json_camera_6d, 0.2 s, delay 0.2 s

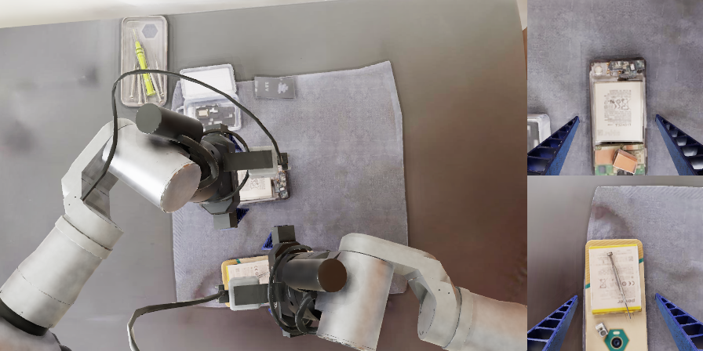R 8 170 821, -41 17 90, -11 -98 13, 98. L -36 8 845, 42 8 90, 10 98 -14, 98. Camera 861, -3 -13 -99
{"right": {"position": [0.008, 0.170, 0.821], "rotation": [-0.906, 0.047, -0.421, -0.112, -0.985, 0.133], "gripper": 0.098}, "left": {"position": [-0.036, 0.008, 0.845], "rotation": [0.902, -0.152, -0.404, 0.105, 0.985, -0.138], "gripper": 0.098}}

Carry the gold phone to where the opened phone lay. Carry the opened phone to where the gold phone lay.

{"right": {"position": [0.008, 0.173, 0.831], "rotation": [-0.906, 0.047, -0.420, -0.114, -0.984, 0.136], "gripper": 0.085}, "left": {"position": [-0.036, 0.010, 0.855], "rotation": [0.904, -0.149, -0.400, 0.104, 0.986, -0.133], "gripper": 0.085}}
